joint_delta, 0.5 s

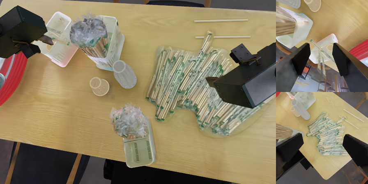R joints -48 70 57 -109 50 100 11, 465 -130 276, 27 39 -88, 67 -74 -12, 80. L joints -121 -54 129 -110 -44 94 104, 523 390 205, 22 -12 -97, -50 84 -22, 42. Camera 277 -33 788, 22 18 -96, 15 -98 -15

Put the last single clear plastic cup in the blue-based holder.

L492460659486532506719520
